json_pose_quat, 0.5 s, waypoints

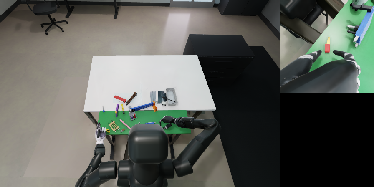R 355 -181 48, -30 40 -87, 82 58 -1, 26, tips 2 90 167, 2 136 185, -10 96 122, -27 101 119, -48 106 117. L 358 342 171, 71 -14 70, 70 29 -65, 21, tips -4 103 163, -3 145 171, 7 110 114, 24 113 115, 42 111 114. Camera -88 40 1249, 56 -3 -83, -4 -100 1
{"right": {"position": [0.355, -0.181, 0.048], "rotation": [0.232, -0.444, -0.858, -0.115], "gripper": 0.026, "thumb": [0.002, 0.090, 0.167], "index": [0.002, 0.136, 0.185], "middle": [-0.010, 0.096, 0.122], "ring": [-0.027, 0.101, 0.119], "little": [-0.048, 0.106, 0.117]}, "left": {"position": [0.358, 0.342, 0.171], "rotation": [0.725, -0.178, 0.347, -0.567], "gripper": 0.021, "thumb": [-0.004, 0.103, 0.163], "index": [-0.003, 0.145, 0.171], "middle": [0.007, 0.110, 0.114], "ring": [0.024, 0.113, 0.115], "little": [0.042, 0.111, 0.114]}}

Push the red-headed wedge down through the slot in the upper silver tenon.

{"right": {"position": [0.345, -0.171, 0.006], "rotation": [0.231, -0.444, -0.859, -0.113], "index": [0.002, 0.135, 0.185]}, "left": {"rotation": [0.725, -0.178, 0.348, -0.568], "gripper": 0.025, "thumb": [-0.004, 0.104, 0.163]}}
